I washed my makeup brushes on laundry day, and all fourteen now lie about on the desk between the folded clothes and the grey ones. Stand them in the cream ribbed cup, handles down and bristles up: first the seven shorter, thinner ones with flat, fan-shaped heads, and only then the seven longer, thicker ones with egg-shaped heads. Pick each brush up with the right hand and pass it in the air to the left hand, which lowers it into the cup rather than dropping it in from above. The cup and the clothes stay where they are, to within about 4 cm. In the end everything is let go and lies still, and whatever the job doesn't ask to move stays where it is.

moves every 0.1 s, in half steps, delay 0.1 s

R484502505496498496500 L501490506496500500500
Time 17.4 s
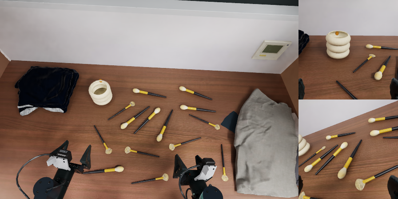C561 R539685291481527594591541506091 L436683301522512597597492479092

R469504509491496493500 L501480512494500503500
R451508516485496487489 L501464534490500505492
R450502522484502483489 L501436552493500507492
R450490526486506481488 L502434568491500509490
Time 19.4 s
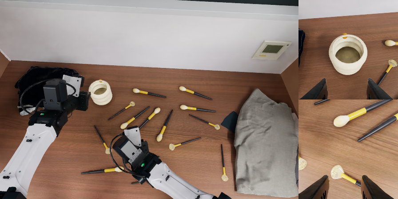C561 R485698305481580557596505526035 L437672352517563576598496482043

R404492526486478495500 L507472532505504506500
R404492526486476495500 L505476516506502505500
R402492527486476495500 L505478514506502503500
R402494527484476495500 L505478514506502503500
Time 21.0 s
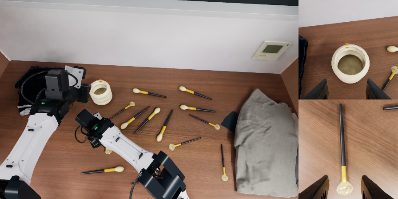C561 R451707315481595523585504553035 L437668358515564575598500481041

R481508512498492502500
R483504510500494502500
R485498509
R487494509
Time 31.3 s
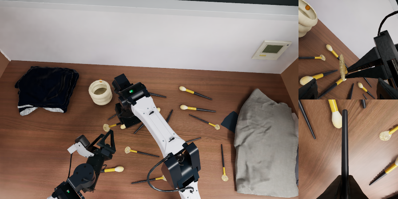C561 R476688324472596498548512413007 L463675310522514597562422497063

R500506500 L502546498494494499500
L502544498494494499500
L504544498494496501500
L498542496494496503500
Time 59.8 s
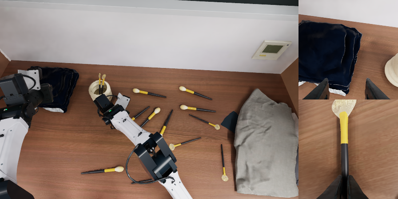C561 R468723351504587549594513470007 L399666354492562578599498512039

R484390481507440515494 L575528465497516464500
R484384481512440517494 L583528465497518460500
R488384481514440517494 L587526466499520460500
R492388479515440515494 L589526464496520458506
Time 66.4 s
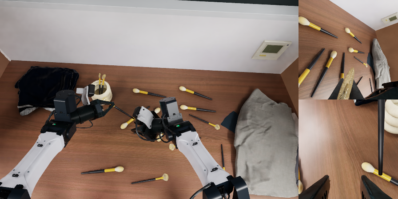C561 R488684317419556517528510596033 L466671340573542555559422481006

R526520450521490464500 L443470563518496541494
R521524444517488462500 L441472565516496543494
R523524446517488462500 L442474567514496543494
R526524448515488463500 L442474569514498543494
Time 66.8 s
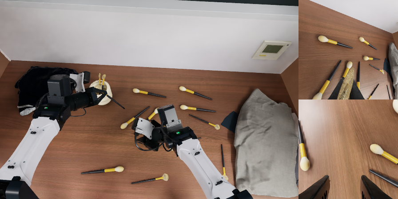C561 R491688308430570515523503597034 L458666350562552558573435480006

R526526448515488463500 L442478569512498545494
R526526448513486463500 L442482571512498545494
R528526447511486463500 L442484571510498545494
R528526447511486463500 L440488571508498545494
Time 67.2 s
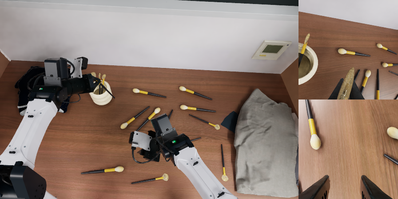C561 R493693298443581510515498599034 L451661361550562561585452479006

R528526447511486463500 L447494565506498546494
R528526447511486465500 L455496558504498546494
R530526449509488465500 L470504545502500544494
R530528449507488463500 L483508536502500544494
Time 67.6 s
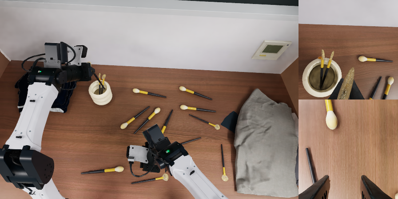C561 R496698287458591506506496600034 L445659372535570563594471480006

R530528451507488463500 L487532535500502542494
R530530451505488465500 L489552539498502542494
R528536457505488465500 L486578527495502535494
R527542462503490466500 L487592513494502527494
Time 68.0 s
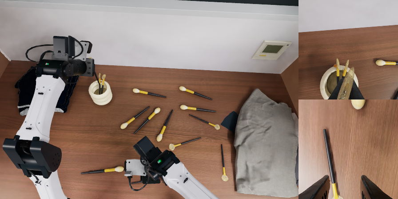C561 R499704277475597502495496600034 L443662379521574563597489480006

R524552472501490466500 L492596501495502516494
R524566478499490464500 L495604488491502511494
R523568488499492468500 L498594482493504507494
R518562496502494476500 L500574482496504504494
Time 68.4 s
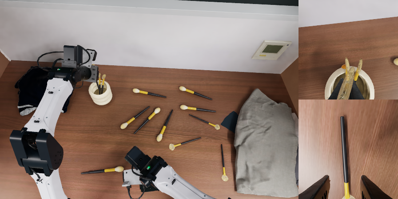C561 R501712271491600499487500599034 L441678381515576563598496481006

R514546503503496484500 L500554480496504504494
R512536503503498490500 L502538480
R510528503503498494500 L503528484
R510526501 L501526484
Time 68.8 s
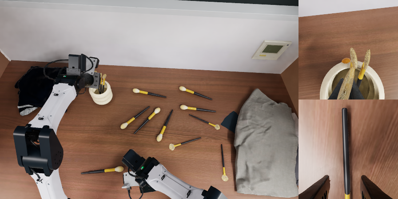C561 R502719271498600498485501599034 L441688381514577562598497481006

R510522499 L501522484
R510520499 L503518484
R508514499 L503512486
R508512499 L503514486
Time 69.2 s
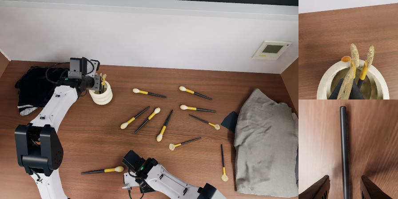C561 R502722271499600498485501599034 L441692380514577562598497481006

R508512499 L501516486
R508514499 L501522484
R510514499 L501522484
R508510499 L501514486
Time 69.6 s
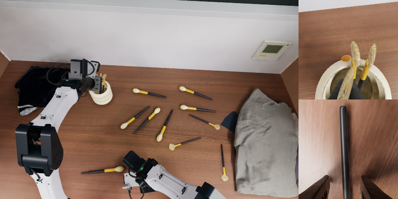C561 R502723271499600498485501599034 L441694380514577562598497481006

R508508501 L501510486
R508506501 L501510486
R508506501 L501510486
R508504501 L503510486
R508504501 L501502490
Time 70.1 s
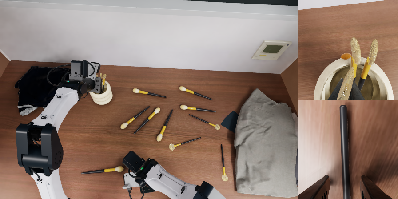C561 R502724271499600498485501599034 L441695380514577562598497481006

R506504501 L501500492
R506504499 L501500492
R506504499 L501500494
R506504499 L502500496
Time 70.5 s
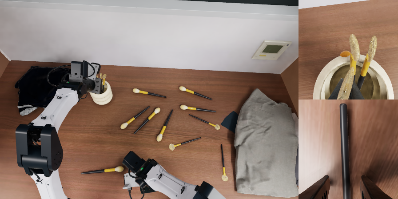C561 R502724271499600499485501599034 L441695379514577562598498479006

R506504499
R506504499
R506504499
R506504499
R506504499
R506504499
R506504499500500498467 L500498498500500498516
R506506499500500498467 L500498500500500498516
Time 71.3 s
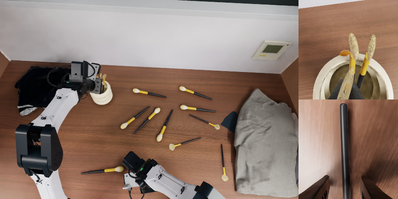C561 R502724271500600500485500599023 L441695379514578562598498479008

R506504495498500498488 L500492496500500498512
R506502495498500498494 L498480498
R506502495498500498494 L495466494
R506502497498500498494 L495452490
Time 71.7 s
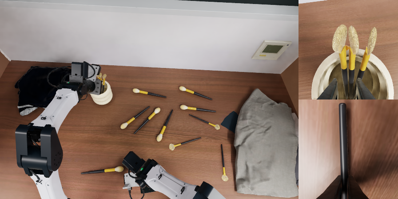C561 R502724272500600500485500599007 L441696377514579560598498479021

R504486500 L493440489508496497500
R502470502 L493434487511494493500
R499456510498512504494 L492438483513490489500
R482442528503524512494 L492444481513486485500
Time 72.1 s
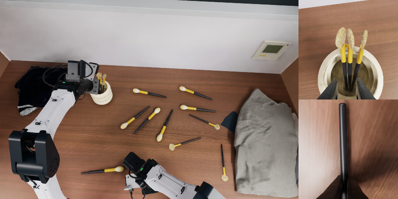C561 R505724269504600497485504599007 L441688374514578562598498480021

R469436541508538519494 L494448480515484483500
R464436545508546521494 L496450478516484481500
R468440543506552522494 L500454472516484479500
R469442541502554522494 L505460467514484477500
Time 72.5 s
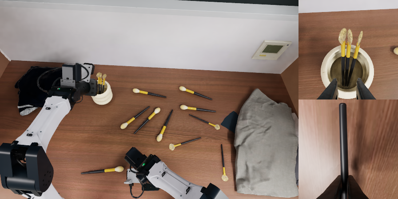C561 R505719273503600497500503600007 L440681369515572568599493486021

R468442543502554522494 L511468463514486477506
R466440543502554524494 L519476462514486477506
R466442543500554524494 L523484460512488477508
R470444543500554522494 L523490460512486477506
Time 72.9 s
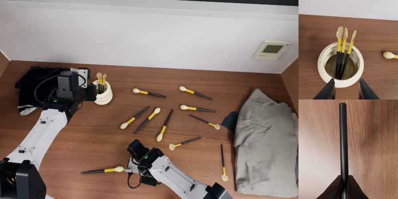C561 R505715277498600496525505597007 L442677362517565574598485491027

R468446545498554522494 L521494462512486477508
R470448545498554520494 L521498462512486477506
R470452543496552520494 L519500462510484477508
R471456541494550519494 L517500462510484477505
